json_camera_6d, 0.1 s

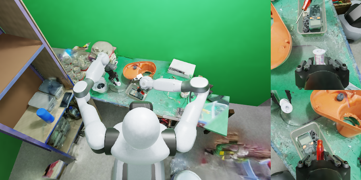R 47 3 1407, -9 17 98, 83 -52 17, 23. L -168 -60 1461, 28 62 73, -49 75 -45, 39. Camera 1310, -1 -52 -85
{"right": {"position": [0.047, 0.003, 1.407], "rotation": [-0.544, -0.833, 0.097, 0.834, -0.524, 0.172], "gripper": 0.023}, "left": {"position": [-0.168, -0.060, 1.461], "rotation": [0.826, 0.228, -0.516, -0.488, 0.748, -0.450], "gripper": 0.039}}

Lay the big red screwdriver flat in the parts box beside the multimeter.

{"right": {"position": [0.049, -0.006, 1.406], "rotation": [-0.662, -0.748, 0.060, 0.738, -0.635, 0.226], "gripper": 0.000}, "left": {"position": [-0.168, -0.060, 1.461], "rotation": [0.826, 0.229, -0.516, -0.489, 0.748, -0.450], "gripper": 0.000}}
